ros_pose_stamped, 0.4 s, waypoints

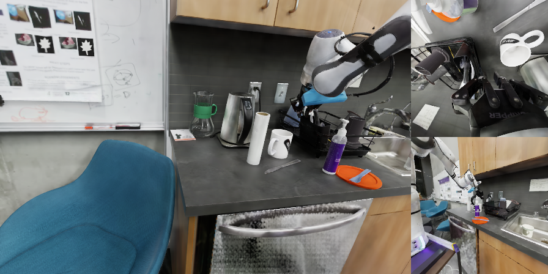R 592 -267 189, 28 -41 -87, 58 80 -19, 27. Camera 105 572 410, 75 -54 -38, -55 -83 8
pose: {position: {x: 0.5924, y: -0.2667, z: 0.1890}, orientation: {x: 0.276, y: 0.926, z: -0.161, w: 0.200}}
gripper: {position: 0.0270}

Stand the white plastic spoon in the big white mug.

pose: {position: {x: 0.5726, y: -0.2888, z: 0.2115}, orientation: {x: 0.328, y: 0.865, z: -0.271, w: 0.267}}
gripper: {position: 0.0210}
